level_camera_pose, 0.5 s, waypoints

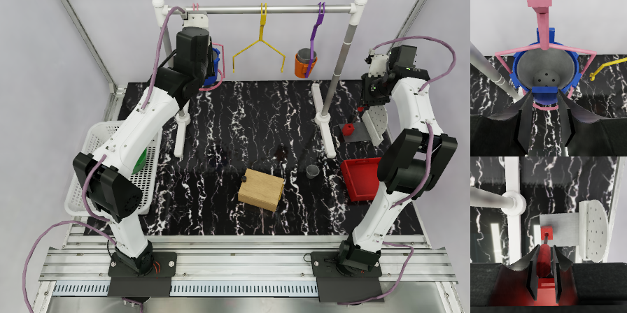R 424 679 612, -3 79 61, 100 0 5, 17. L -111 503 620, 0 31 95, 100 1 0, 30. Camera 850, -2 86 51, 100 2 0
R606670403497579561600500505017 L472626405500531595600501500030

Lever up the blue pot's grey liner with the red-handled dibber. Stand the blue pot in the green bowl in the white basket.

R606670403497579561600500505000 L473624406501529596600500499000
